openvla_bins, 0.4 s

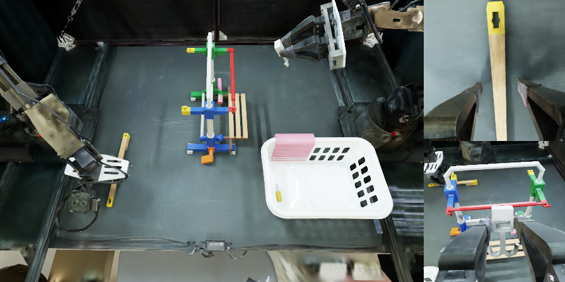R 153 -199 541, -93 10 35, 8 -88 48, 22. L -271 100 706, 3 44 90, -100 -5 6, 37. Camera 674, -2 -50 -87

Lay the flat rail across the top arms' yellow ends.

128 128 128 128 128 128 0 127 130 128 128 129 130 156
